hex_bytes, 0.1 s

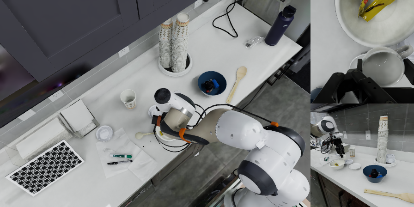R 39 1120 489, 14 97 20, -96 8 28, 65. Camera 1241, -4 90 44, 100 5 0

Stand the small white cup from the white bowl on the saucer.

7627F28327EB85A887B88
